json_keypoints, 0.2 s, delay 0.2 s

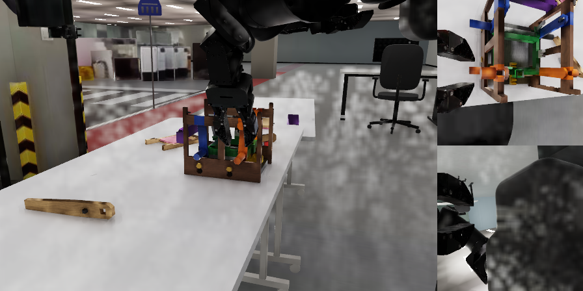R 113 16 399, -58 81 9, 15 0 99, 29. L 353 81 117, -2 -48 -87, -100 3 0, 35. Camera 174 842 318, 27 -92 -27, -96 -28 0
{"right": {"points": [182.2, -81.6, 388.8, 108.9, 15.6, 375.0, 116.2, 15.5, 423.8]}, "left": {"points": [354.8, 139.4, 222.2, 325.0, 82.3, 117.2, 380.4, 80.4, 117.2]}}

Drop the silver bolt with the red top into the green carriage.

{"right": {"points": [193.1, -87.8, 385.3, 134.6, 19.5, 391.4, 154.2, 16.9, 435.3]}, "left": {"points": [354.7, 139.4, 221.9, 324.8, 82.3, 116.9, 380.5, 80.4, 116.9]}}
